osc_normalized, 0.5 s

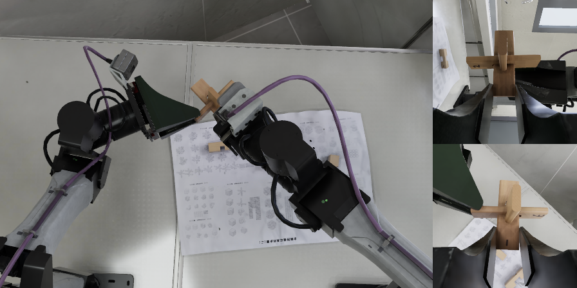R 334 35 238, 65 65 -39, 73 -68 9, 28. L 333 92 232, 42 -91 -1, 2 0 100, 27. Camera 146 42 1028, 17 1 -99, 4 -100 0

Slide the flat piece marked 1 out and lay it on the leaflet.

[-0.027, 0.024, -0.002, 0.047, 0.041, -0.012, 1.00, 0.018, 0.001, 0.002, 0.000, 0.000, 0.000, 1.00]
